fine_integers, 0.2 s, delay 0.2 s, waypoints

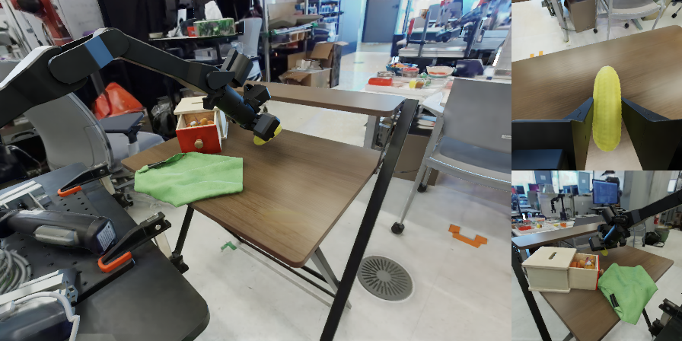R 670 18 60, 68 -11 -72, -17 -98 -1, 27. Camera 211 -459 341, 55 65 -52, 73 -68 -8
66991,1817,6022,28588,-2571,11440,2746

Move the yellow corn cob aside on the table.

67563,3072,5992,28592,-1827,11709,1666
